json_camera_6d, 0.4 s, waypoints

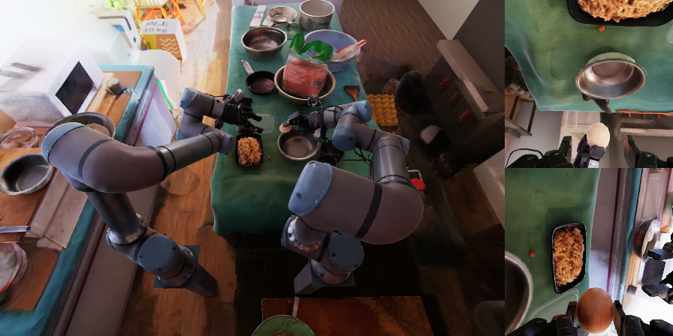R 152 -175 1040, -75 5 66, -62 -39 -67, 42. L 31 -178 1014, 87 23 44, -5 -84 54, 59. Camera 1405, -2 -53 -85
{"right": {"position": [0.152, -0.175, 1.040], "rotation": [-0.228, 0.918, -0.324, -0.625, -0.393, -0.674], "gripper": 0.042}, "left": {"position": [0.031, -0.178, 1.014], "rotation": [-0.493, 0.491, 0.718, -0.052, -0.840, 0.540], "gripper": 0.059}}

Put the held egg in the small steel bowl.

{"right": {"position": [0.103, -0.172, 1.034], "rotation": [-0.251, 0.909, -0.333, -0.598, -0.417, -0.684], "gripper": 0.025}, "left": {"position": [0.051, -0.180, 1.022], "rotation": [-0.484, 0.467, 0.740, -0.010, -0.849, 0.529], "gripper": 0.060}}
